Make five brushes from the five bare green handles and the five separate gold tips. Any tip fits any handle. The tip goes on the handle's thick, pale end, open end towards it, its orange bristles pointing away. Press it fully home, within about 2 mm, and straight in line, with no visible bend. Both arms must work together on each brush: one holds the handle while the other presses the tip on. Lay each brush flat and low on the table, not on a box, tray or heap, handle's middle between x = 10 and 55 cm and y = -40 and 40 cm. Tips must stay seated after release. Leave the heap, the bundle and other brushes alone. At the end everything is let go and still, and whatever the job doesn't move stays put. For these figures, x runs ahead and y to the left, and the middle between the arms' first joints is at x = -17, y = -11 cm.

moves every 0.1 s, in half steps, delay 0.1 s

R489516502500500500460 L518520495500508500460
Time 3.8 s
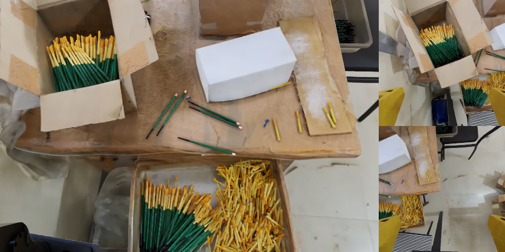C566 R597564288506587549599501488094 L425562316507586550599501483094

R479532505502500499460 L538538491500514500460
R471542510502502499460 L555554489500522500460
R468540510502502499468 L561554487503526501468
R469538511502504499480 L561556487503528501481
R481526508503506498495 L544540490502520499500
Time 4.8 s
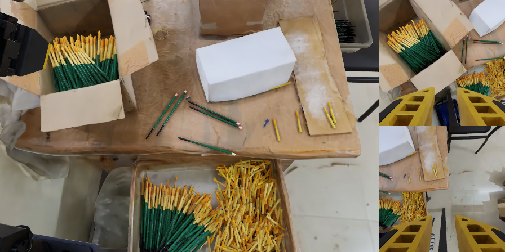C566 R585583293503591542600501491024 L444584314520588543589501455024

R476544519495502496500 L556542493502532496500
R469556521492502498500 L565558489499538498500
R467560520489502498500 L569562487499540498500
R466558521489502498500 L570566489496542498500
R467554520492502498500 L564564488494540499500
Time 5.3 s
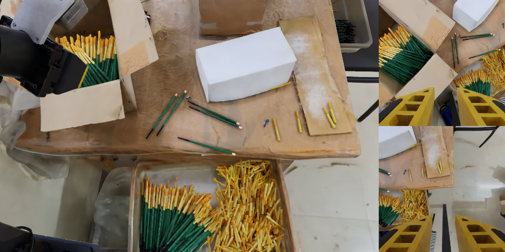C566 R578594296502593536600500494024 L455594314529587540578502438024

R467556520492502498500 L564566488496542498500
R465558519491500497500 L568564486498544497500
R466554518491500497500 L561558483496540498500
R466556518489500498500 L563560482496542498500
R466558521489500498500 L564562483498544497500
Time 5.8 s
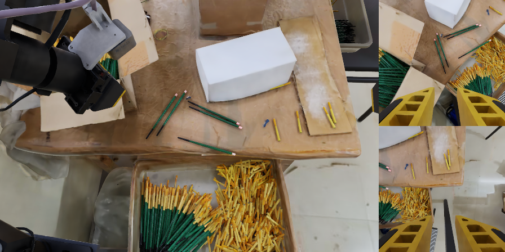C566 R572605299502596528600499496024 L465605313536588532564502423024

R467554520491500497500 L558556482498542497500
R464554522490500500500 L557560478496542498500
R460554527492500498500 L563560479498546497500
R463546528493500500500 L557556481496542498500
R460546530493498500500 L557560478496542498500
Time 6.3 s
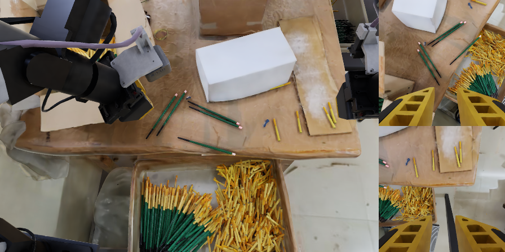C566 R564617302502598518600498499024 L476617312542588522543502410024

R456546535494498502500 L561560480497544495500
R458536538497498502500 L555552477497542495500
R455540540497498502500 L555554477497544495500
R452542543496496505500 L564552483500546493500
R455538540498496504500 L560544486500542493500
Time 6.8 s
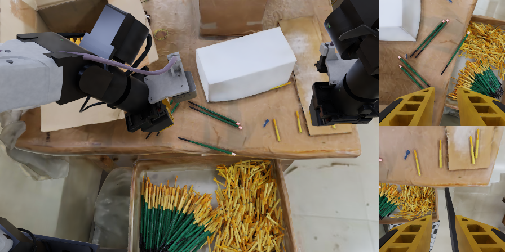C566 R558630304503600508600496502024 L485629310545589510521500402024

R454544536495496503500 L561542487502542492500
R452546540496496505500 L569538494505544489500
R454542539496498505500 L563534493503542491500
R455548533495498506500 L559544487502544492500
R456548535496498505500 L560544488500542490500
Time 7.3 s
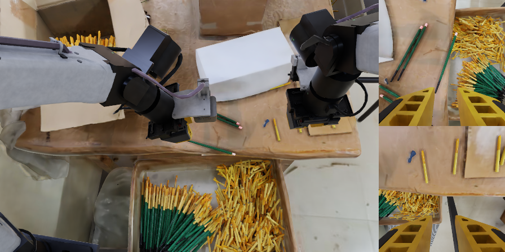C566 R552642307504600499600496506024 L494642308545589498498499400024

R458548534496496505500 L558544489500542490500
R464544529499498506500 L550538488500538490500
R470534527502498506500 L545528491502532489500
R474526525502498506500 L542522494502528489500
R475520527 L536518492500524490500
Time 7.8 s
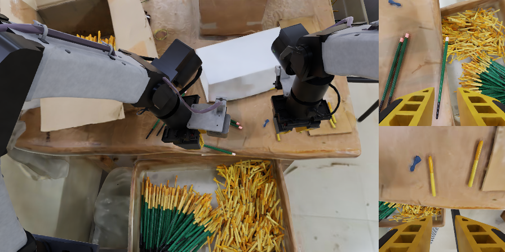C566 R548652309504600492600497508024 L501652306544589488477498403024

R476512526505498504500 L530508494500518490500
R479508522505498504500 L525506495500514490500
R480508521506498505500 L527506496500514490500
R482512520506500505500 L525510495499514491500
R482514517505500504500 L526512492499512491500
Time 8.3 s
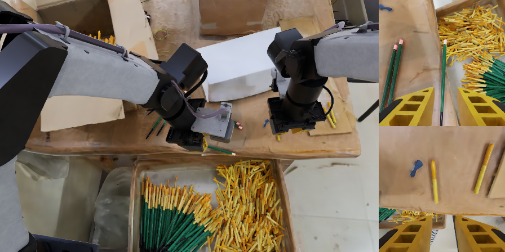C566 R547656310503600492600498508024 L503655306543589485470499405024

R486506515 L520506494499510491500
R488498515 L517498496498506494500
R488496518507500503500 L515496497498506494500
R488496518507500503500 L515496497498504494500
R487494516507500503500 L515496497498504494500
R487494516507500503500 L514496495498504494500
R488496515505500504500 L514496495498504494500
R488496515505500504500 L514496495498504494500
R487494516507500503500 L514496495498504494500
R487494516507500503500 L514496495498504494500
R488494515505500504500 L514496495498504494500
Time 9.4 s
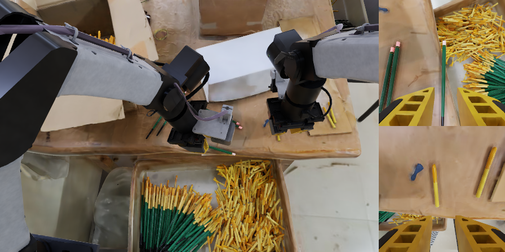C566 R547657310503600492600498508024 L503656305544589485468500405024

R488496515 L512498497498504494500
R487496516505500504500 L509498499
R487494516505500504500 L504500499
R488496515505500504500
R487496516507500503500
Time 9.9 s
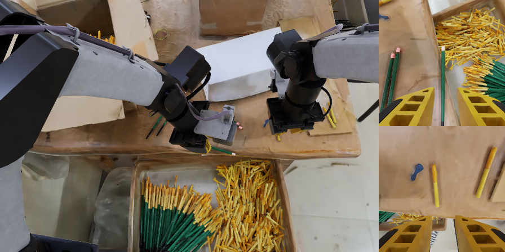C566 R547657310503600492600498508024 L505656305546587483467500406024

R487496516507500503500
R488494515
R488494515
R488494515
R488494515
R488494515
R488494515
R489496512
R491494511
R492494510
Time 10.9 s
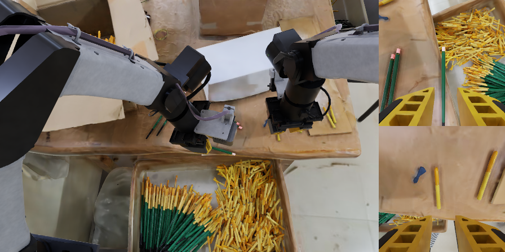C566 R547657311502600493600498508024 L505656305546587483466500406024

R494494509
R494494509
R489496520504498502500 L507518500498498501500
R484498530507496503500 L513536501499496503500
R483510531505494504500 L513548498
R486526519501494502500 L508552494498494504500
R493544504497494499500 L499540496496494505500
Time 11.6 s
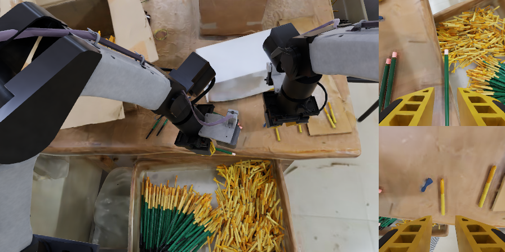C566 R545656315501600496600499509024 L508661305547587484465501406024

R498548497 L491528494496494508500
R498540494 L491518494496494508500
R502532489494496499500 L490518492496494508500
R505530479492496498500 L486524490494494509500
R506530477491496497500 L484528487492496510500
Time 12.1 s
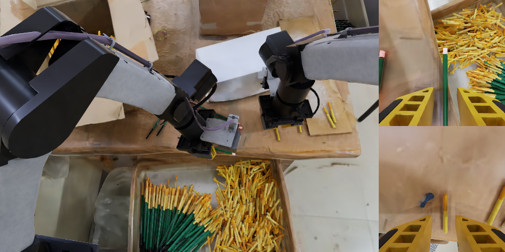C566 R544662316501600497600499509024 L508665304546587483466499406024

R505526479492496498500 L481532486492496510500
R505526479492496498500 L478532486493496512500
R506528477491498497500 L476532482495494513500
R506530474491498497500 L474532484495494513500
R508530476491498497500 L474532484495494513500
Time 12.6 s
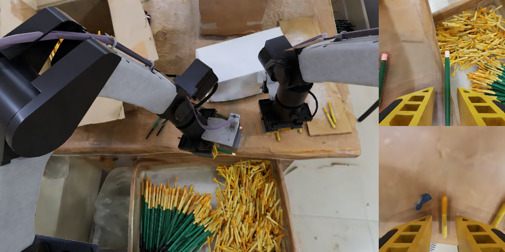C566 R544665314502600495600499510024 L509665305547586482466499406024

R506526477492498498500 L474532484495494513500
R506526477492496498500 L474532484495494513500
R506526477491496497477 L473532482493494514476
R506526477491498497477 L472532483493494514476
R506520477491498497494 L470532481493496514494
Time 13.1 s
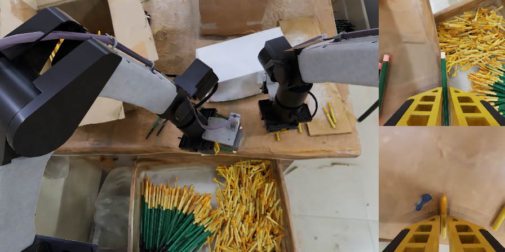C566 R544665314502600494600499510005 L509665305548586482466500406005

R507520478491498497500 L470530481493496514500
R507520478491498497500 L470530481493496514500
R507520478491498497500 L470530481493496514500
R507520478492498498497 L470532481493496514496
R507520478492498498497 L470532481493496514496
R507520478491496497497 L470530481493496514496
R507520478491498497497 L470530481493496514496
R507520478491498497497 L470530481493496514496
R507520478491498497497 L470530481493496514496
R507520478492498498497 L470530481493496514496
R507520478492498498497 L470532481493496514496
R496476493499504503497 L475492502498494511496
R485430506507510510497 L480454521502492506496
R481404518513522520497 L480426535499484503496
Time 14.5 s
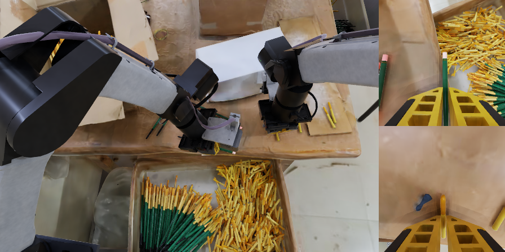C566 R544665314501600494600499509004 L509665304546587481466498406005

R478382532522534529497 L486398551499476498496
R484386530522542533497 L494388562498468494496
R493406522518546534497 L497392556494462492496
R502426518514548534497 L497408538488460493496
R506434515514548534497 L496420527484460494496
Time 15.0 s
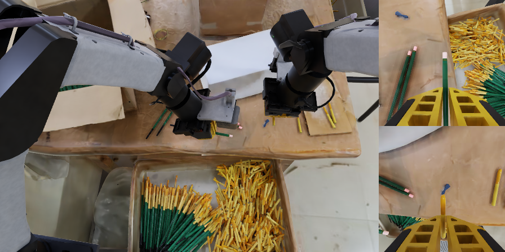C566 R540648319484598508598517488004 L506651311548586483480492402005

R504436517514546534497 L499426523483460492496
R504434517515546536497 L499426523483458492496
R502438518515546536497 L500426522483458492496
R503440515515546536497 L502428521483458492496
R502444513512546535497 L502432521483458492496
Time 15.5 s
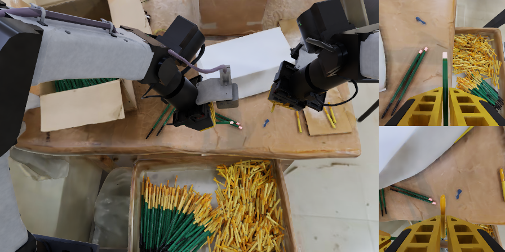C566 R539640323470593523588536468004 L507644312553583484499482402005

R501446512512546535497 L501434519481458494496
R497448514512546535497 L501438519481458494496
R497452514510546537497 L502440518481456494496
R493458514510546537497 L504444519481456494496
R489462512509546535497 L505448521483456492496
